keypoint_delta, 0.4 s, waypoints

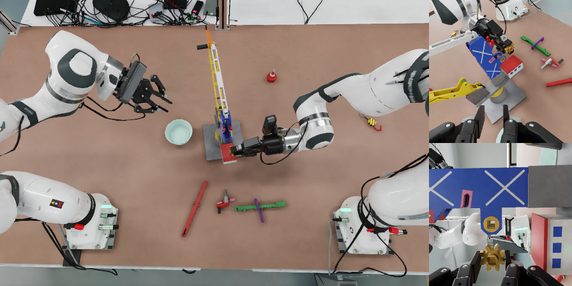R 47 869 322, -99 2 -17, 2 100 0, 35. L -181 744 440, 71 69 -16, -44 26 -86, 28. Camera 1060, -2 93 38, 100 3 0

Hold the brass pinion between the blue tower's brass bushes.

R495503502500532501498461500 L500500500498501496502499504
